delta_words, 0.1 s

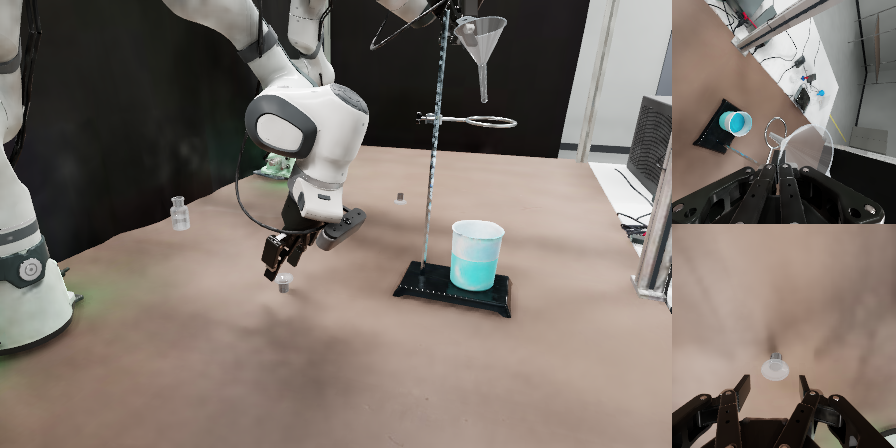R -103 379 757, -36 91 21, -52 -1 -85, 64. L 244 -18 879, 20 65 -74, 17 -76 -62, 3. Camera 430, 0 36 93, 100 0 0

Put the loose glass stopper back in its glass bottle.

R left 2 up 3 near 1 tipaway 0 open 1 L down 14 near 54 tipaway 2 ccw 1 close 3
